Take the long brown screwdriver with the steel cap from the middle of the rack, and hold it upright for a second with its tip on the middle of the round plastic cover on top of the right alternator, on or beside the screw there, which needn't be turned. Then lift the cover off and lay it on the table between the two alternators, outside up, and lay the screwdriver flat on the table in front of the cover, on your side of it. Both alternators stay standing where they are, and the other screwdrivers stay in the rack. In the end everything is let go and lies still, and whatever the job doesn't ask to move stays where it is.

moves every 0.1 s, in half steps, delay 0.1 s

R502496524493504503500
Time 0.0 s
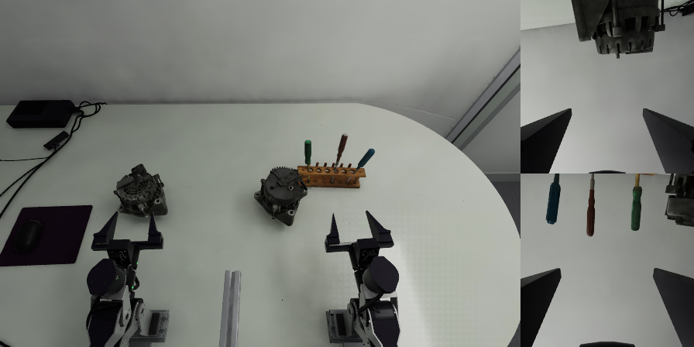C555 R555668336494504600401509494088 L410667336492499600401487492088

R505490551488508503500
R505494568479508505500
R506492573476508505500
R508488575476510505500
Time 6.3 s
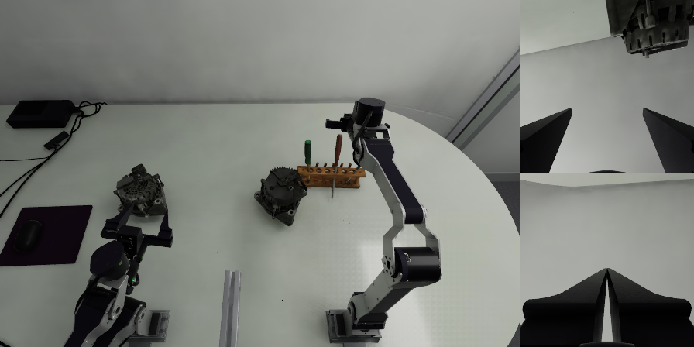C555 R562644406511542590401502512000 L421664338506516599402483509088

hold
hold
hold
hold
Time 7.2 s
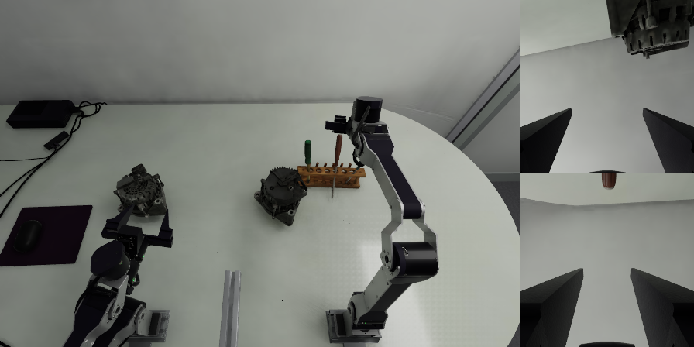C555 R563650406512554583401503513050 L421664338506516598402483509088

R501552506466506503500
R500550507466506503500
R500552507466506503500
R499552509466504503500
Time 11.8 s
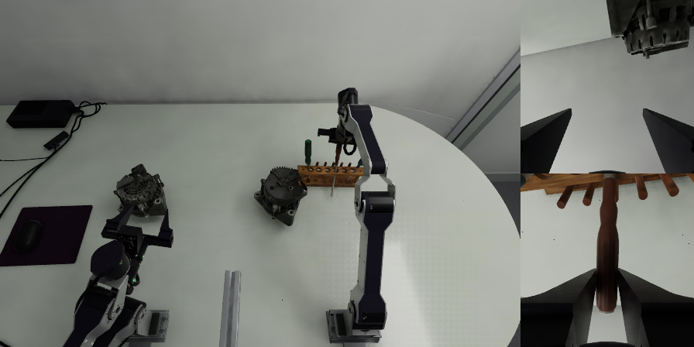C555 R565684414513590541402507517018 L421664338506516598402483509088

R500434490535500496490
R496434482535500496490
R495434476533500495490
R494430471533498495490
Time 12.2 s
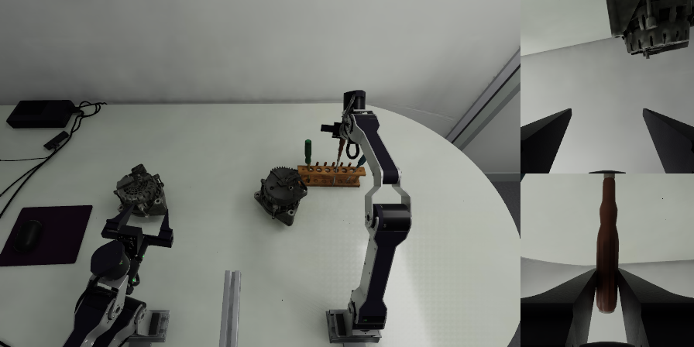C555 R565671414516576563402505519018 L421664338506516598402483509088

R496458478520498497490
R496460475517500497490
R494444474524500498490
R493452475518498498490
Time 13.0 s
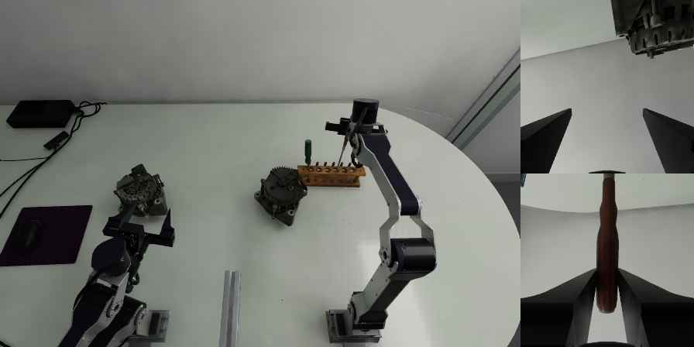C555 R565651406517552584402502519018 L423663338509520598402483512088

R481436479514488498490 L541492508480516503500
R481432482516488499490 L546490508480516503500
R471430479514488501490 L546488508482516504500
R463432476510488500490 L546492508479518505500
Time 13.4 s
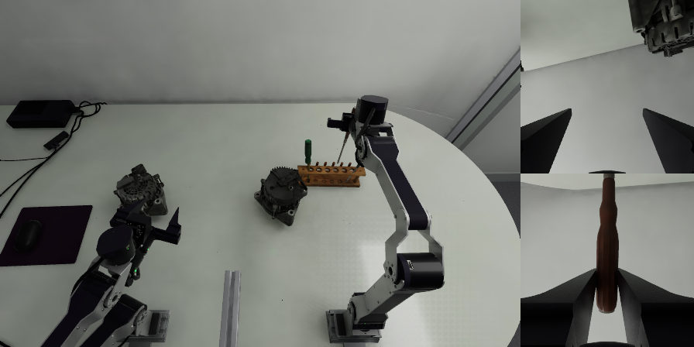C555 R562640402512544589401502512018 L430661339516531594404482522088

R457430471510486500490 L546490508479518505500
R471446479510492500490 L531494508486512502500
R468454477507494500490 L534494507486512502500
R455458470506492499490 L540494506482514504500
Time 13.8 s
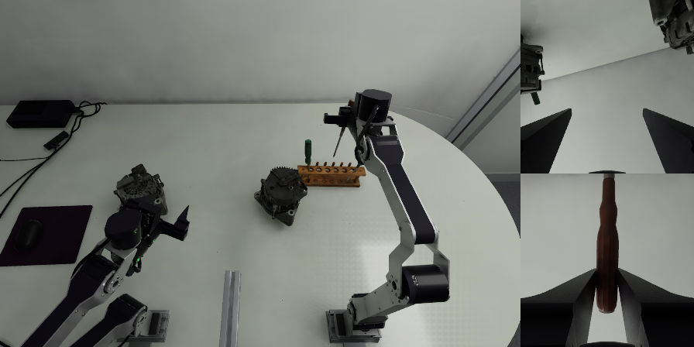C555 R555630398506539592400501506018 L437660341524541588407483533088

R445448463507492500490 L549488508480518503500
R442458458506494502490 L549488508479518505500
R438474456 L547490509479516505500
R437488454 L547490509479516505500
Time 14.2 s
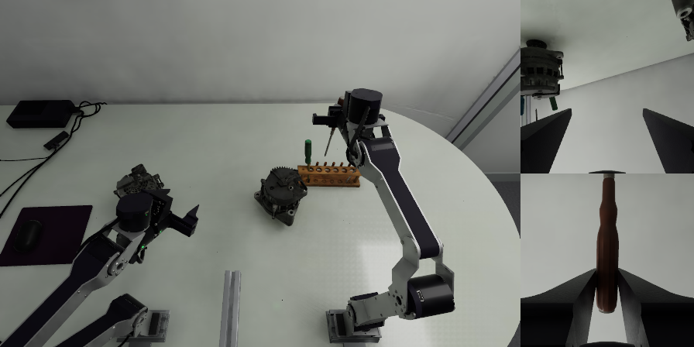C555 R545623392502536593400501501018 L445658342531553579412486545088

R459494468 L531494508486512502500
R461498469 L531494508486512502500
R452500461 L535494506483512503500
R433500452 L543490509482514504500
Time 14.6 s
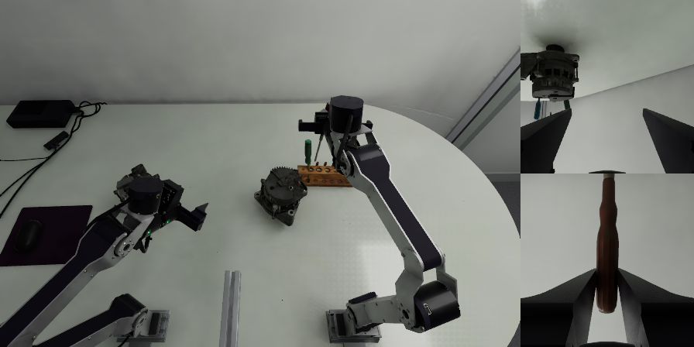C555 R536622385502536593400502502018 L452656343537562570416490553088

R456500466 L534494507488512503500
R459500468 L531496508488512503500
R460500466 L532496503485512504500
R453500466 L533494506486512502500
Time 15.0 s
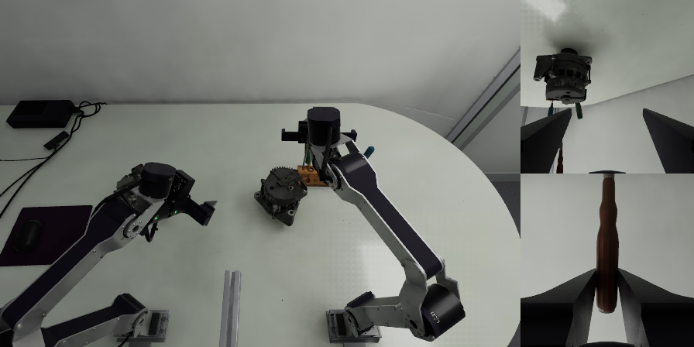C555 R526623378502536593400502501018 L458655344540569560420494560088

R468500472 L528494505489510502500
R475500477 L521498505490508503500
R486500485 L515498503496506502500
R487500488 L513498502496506502500
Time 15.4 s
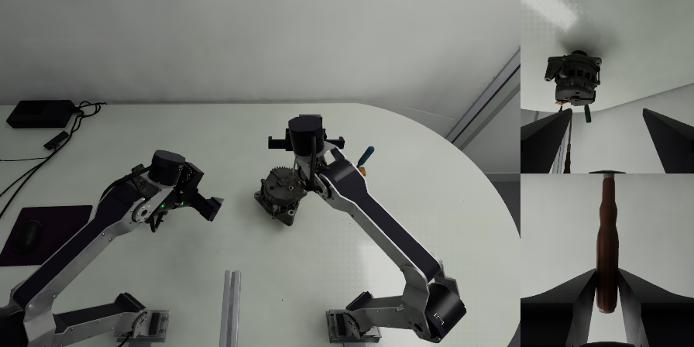C555 R519623374501536593400502501018 L463653345542573553424497565088

R489500487 L513498499494506501500
R485502487 L513498502494506501500
R489502487 L513498502494506501500
R488502489 L513498502494506501500
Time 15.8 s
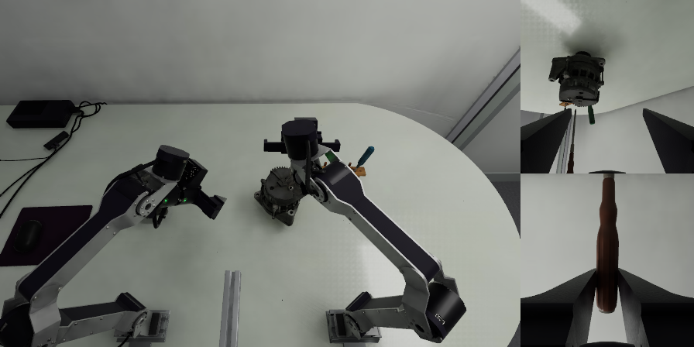C555 R517623372501536593400502501018 L465653345543575550426498567088

R488502489 L513498502494506501500
R490502490 L512498501
R495502494 L507500500
R498502496 L504500498
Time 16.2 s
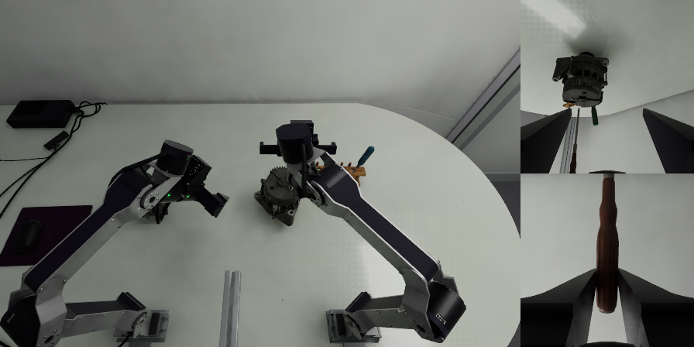C555 R515623371501535594400501500018 L466652346544577547427500568088

hold
hold
hold
hold
hold
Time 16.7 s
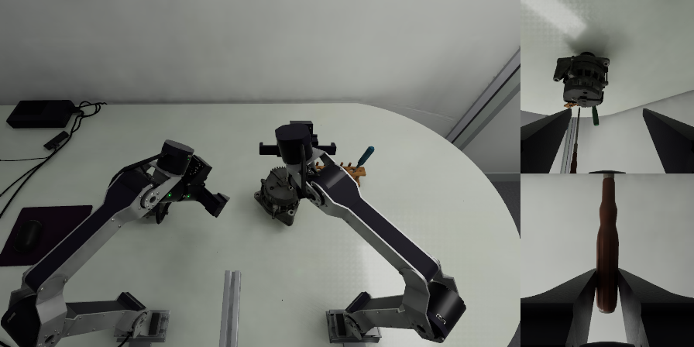C555 R515624370501536593400501501018 L467652346544577546427500569088

hold
hold
R501506498
R502512497
R502508497
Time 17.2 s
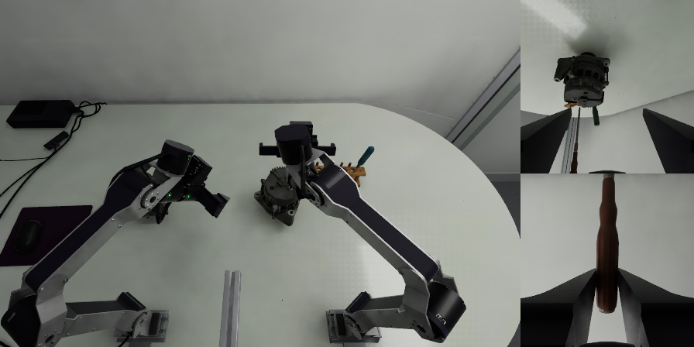C555 R514624370501536593400501501018 L467652346544577546428500569088

R501506498
R500508500
R501506498
R501508498
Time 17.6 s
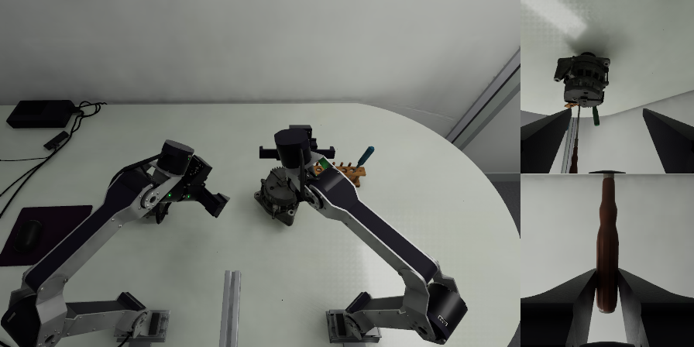C555 R515627370501536593400502501018 L467652346544577546428500569088

R501510498
R501508498
R501510498
R500512500
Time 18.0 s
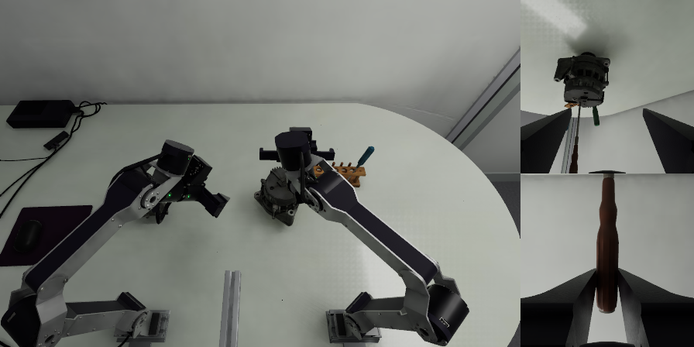C555 R515628370501535594400501501018 L467652346544577546428500569088

R498514499
R498518499
R500522500
R500522500
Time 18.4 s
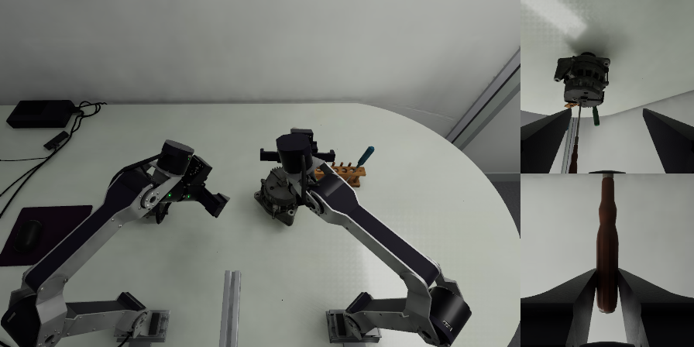C555 R515628370501533594400499501018 L467652346544577546428500569088

R500500500500500500490
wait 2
R498508499
R498508499
R498508499
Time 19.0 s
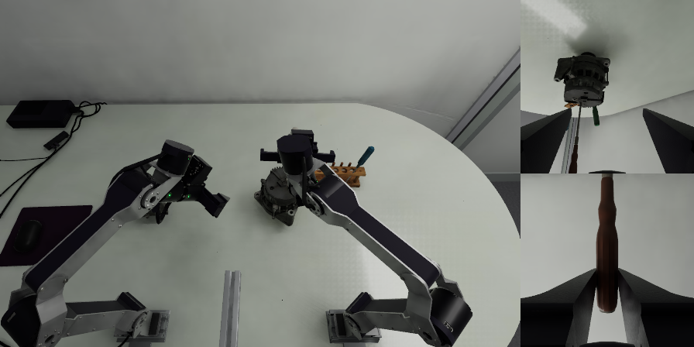C555 R515628370501532595400499501018 L467652346544577546428500569088

R500504500
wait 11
R498486499
R500474497
R501464481502494501490 L519506511500504500500
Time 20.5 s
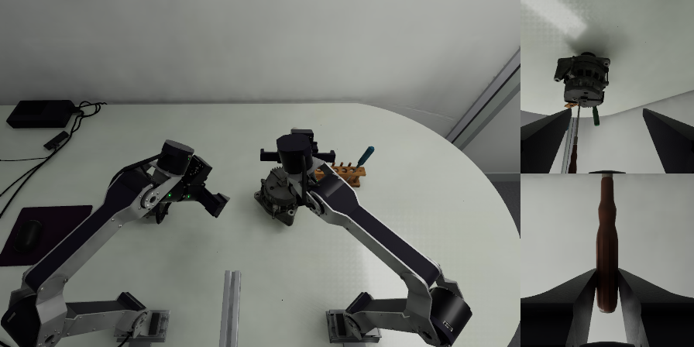C555 R515628369501534594400501501018 L467652346544577546428500569088

R503452465505486504490 L538510522499510502500
R509458443506482505490 L557516534498516503500
R515468432507480507490 L567516541498516503500
R511482437504480505490 L562516537498514503500
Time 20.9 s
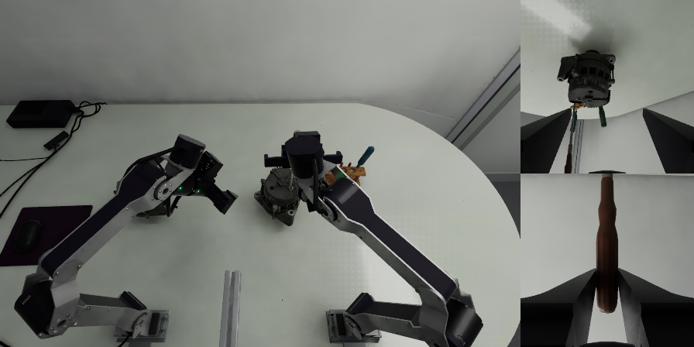C555 R516624362493535593400500492018 L474654349546578542433500574088

R514492436503480502490 L564518538498516503500
R512494432503478502490 L567518541498516503500
R513492431505478504490 L565520540498514503500
R513490431505478504490 L565522537498516503500
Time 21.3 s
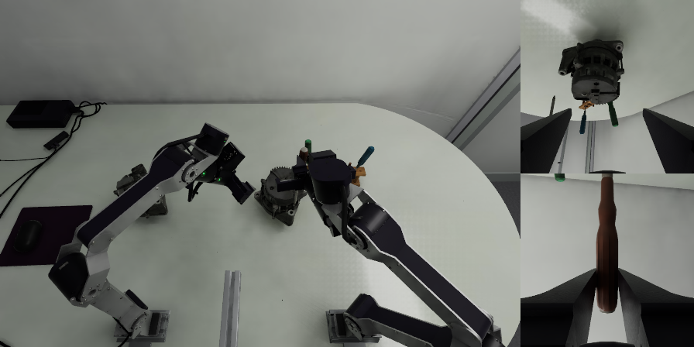C555 R518624349479536591403500478018 L486656357549579537441499581088

R513492431503480502490 L566522538495518504500
R512490435505480504490 L564522538495516504500
R510490445505482504490 L564526541496514505500
R510490455505486504490 L564528538498514503500
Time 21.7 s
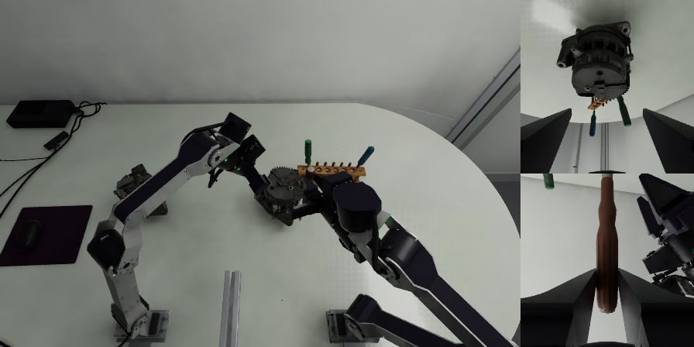C555 R521625337467536587407500464018 L498658363552580529451499587088

R507490463503488502490 L560526533498514503500
R504488478503494502490 L535520520498508503500
R501488491505498504490 L526524516
R501488498504498505490 L522526514497504500500
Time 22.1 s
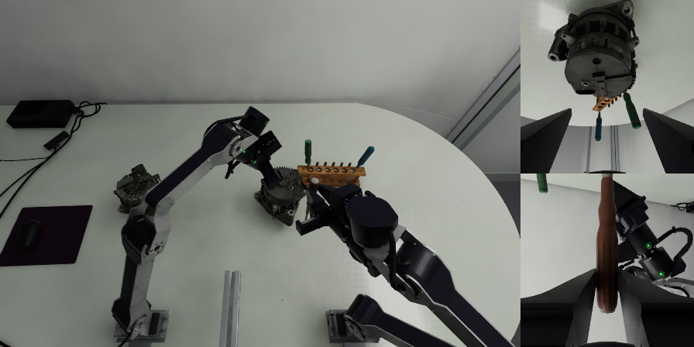C555 R522625331461536585409500458018 L507662368552582525458500591088

R500486500504500505490 L525524513
R502486501505500504490 L521524512499504502500
R502486501 L516520509
R501488498 L511516505
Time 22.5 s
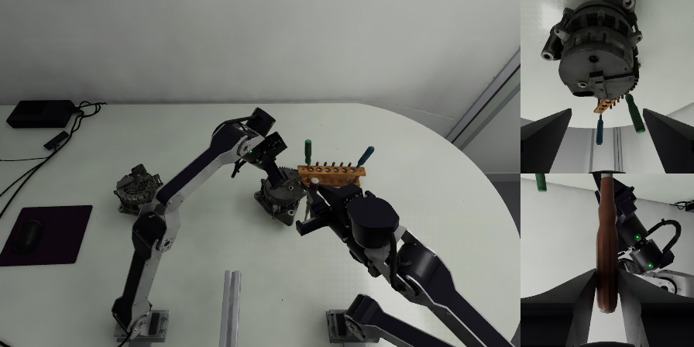C555 R521625331461535585409500458018 L510666370552582523460500592088

R501492498 L508516503
R500496500 L508516503
L508516503
L506518505
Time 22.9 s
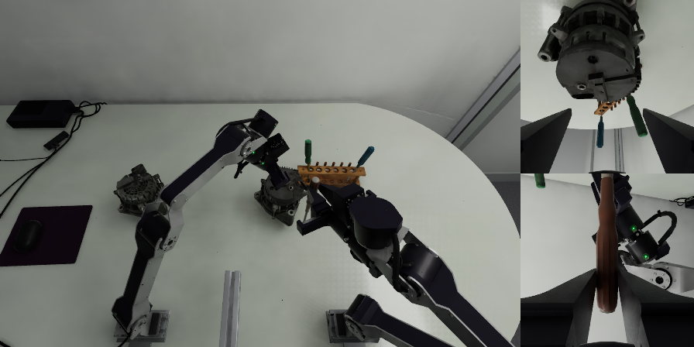C555 R522624331460534585409499458018 L512668371553582522461500592088

L505512504
L502508504
L502502501
L502502501
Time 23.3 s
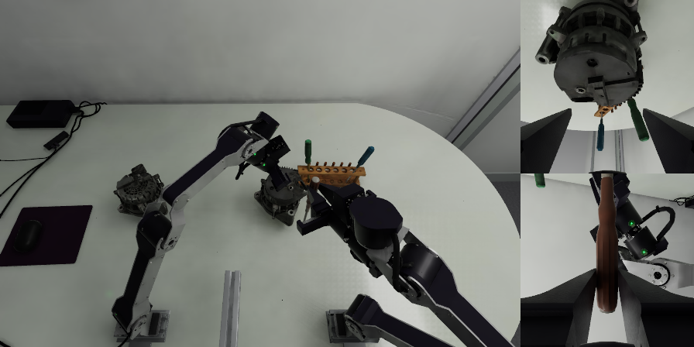C555 R522624331460534585409499458018 L512670371552582522461500592088

hold
hold
hold
hold
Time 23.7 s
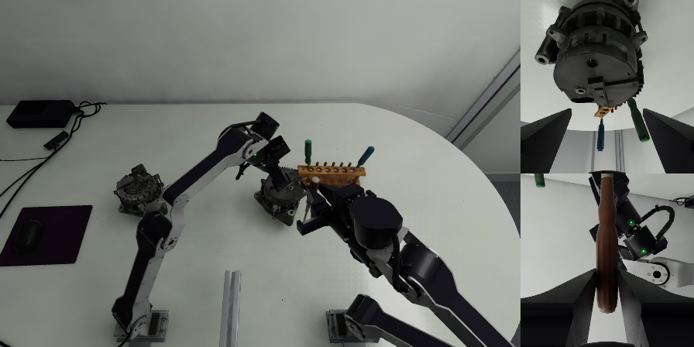C555 R521624331460534585409499458018 L513670371552582522461500592088

L502508504
L504516505
L504524505
L504532505
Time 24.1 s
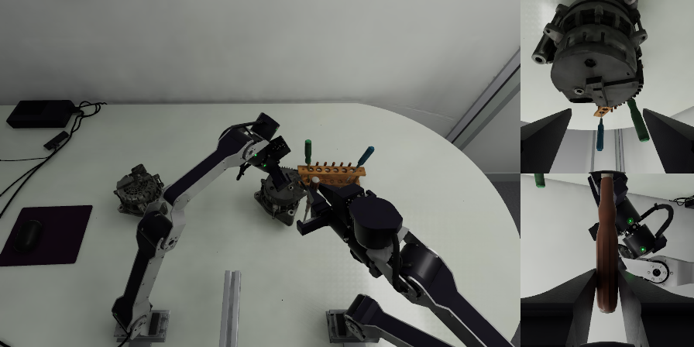C555 R522624331460534585409499458018 L513671372553582523461500592088

L502534504
L502532501500500500500
L500524500
L497518498
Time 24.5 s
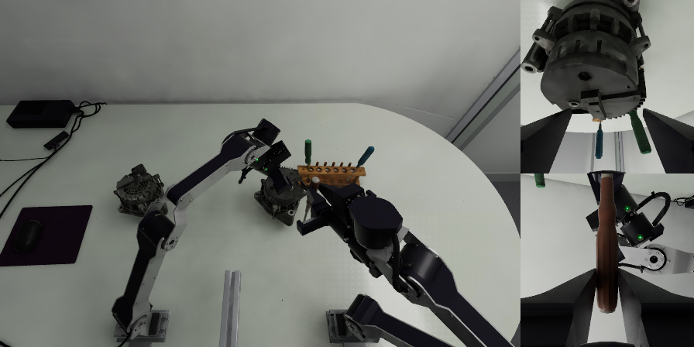C555 R522624331460534585409499458018 L514677373553582523461500592088

L498504499500500500460
L500502500500500500460
L500502500500498500460
L500500500500498500460
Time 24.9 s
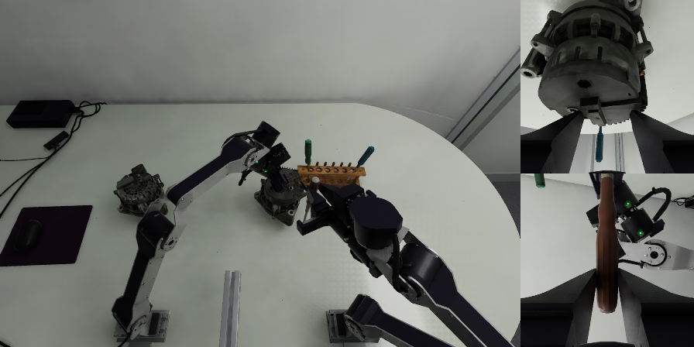C555 R522624331460534585409499458018 L514678373553582523461500592054

L498500499500500500460
L500500497500500500460
L500502500499500502460
L500492500
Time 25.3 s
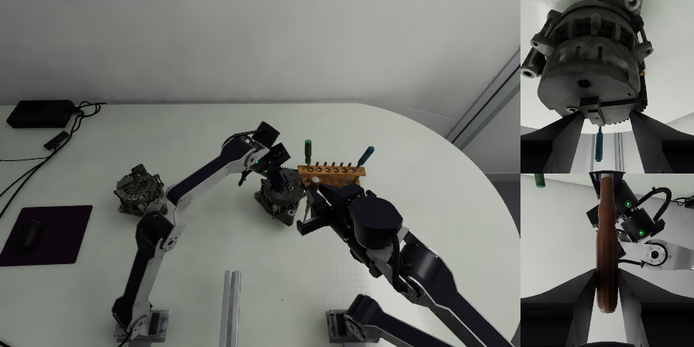C555 R522624331460534585409499458018 L514678372553581523461500592054

L498482499
L500466500
L502454501
L503446502
